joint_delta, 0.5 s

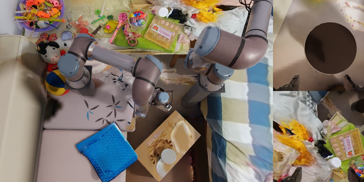R joints 67 -106 119 -111 -72 -61, 450 -378 929, 24 23 -94, -65 76 2, 88. L joints -22 -8 94 -173 -86 48, -59 -128 245, 8 2 -100, 35 -94 1, 87. Camera -435 43 2004, 26 1 -97, 2 -100 0

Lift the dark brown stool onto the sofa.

R697680578360487324500
